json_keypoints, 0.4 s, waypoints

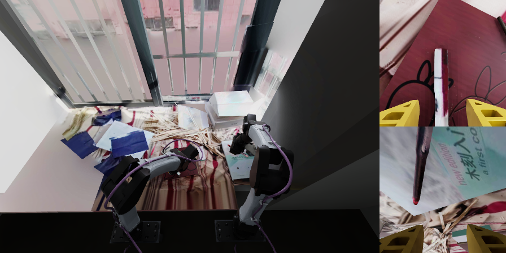R 377 -258 87, 18 24 -95, -92 39 -8, 34. L 301 78 41, 40 32 -86, 63 -78 0, 39. Camera -54 -26 821, 63 1 -78, -1 -100 -2
{"right": {"points": [355.5, -286.9, 201.5, 402.3, -268.7, 89.2, 352.5, -247.4, 85.0]}, "left": {"points": [253.1, 39.3, 144.1, 319.5, 55.2, 41.2, 282.5, 100.7, 41.0]}}

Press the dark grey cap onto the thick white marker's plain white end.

{"right": {"points": [320.6, -240.3, 203.8, 358.7, -236.2, 86.8, 304.4, -234.1, 82.0]}, "left": {"points": [253.1, 39.3, 146.9, 319.4, 55.9, 44.1, 282.8, 100.6, 44.0]}}
